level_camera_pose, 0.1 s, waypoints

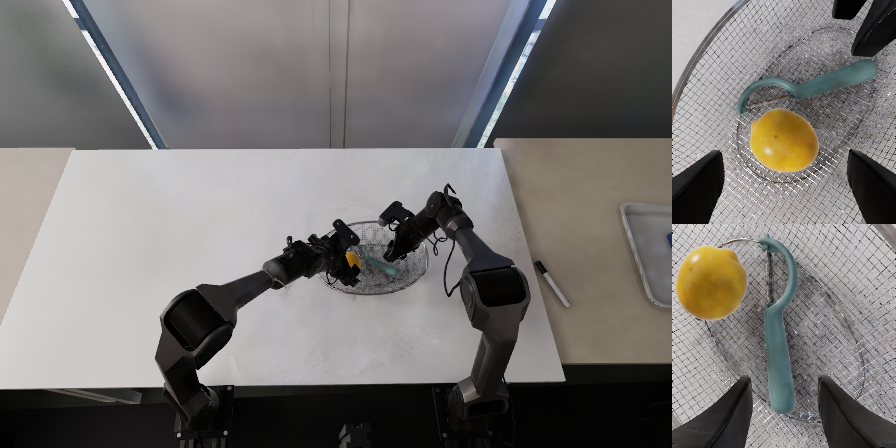R 158 940 451, -39 92 -6, 57 29 77, 42. L 30 918 415, 39 84 37, 66 2 -75, 80. Camera 1027, 1 87 49, 100 -1 0
R539735363461592494557529577042 L507729354539584537566502425080

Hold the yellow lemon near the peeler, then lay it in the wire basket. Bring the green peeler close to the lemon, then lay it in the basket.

R545724362458591503557524579042 L501721348536587535567502426080
